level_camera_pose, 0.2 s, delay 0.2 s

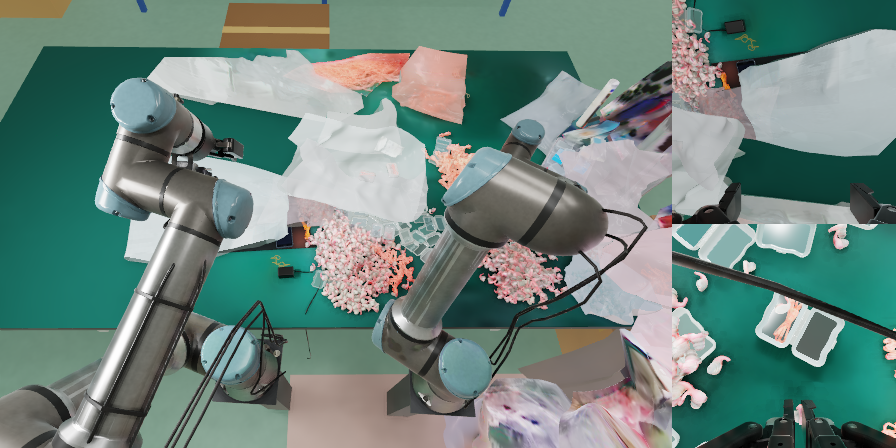R 500 1033 683, 0 100 0, -39 0 92, 10. L -253 658 541, 2 89 45, -100 0 5, 87. Camera 1078, 1 87 49, 100 -2 0
R625758421500600500461500592010 L437665385502589545400500505087

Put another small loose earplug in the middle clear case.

R624758420500600500463500593000
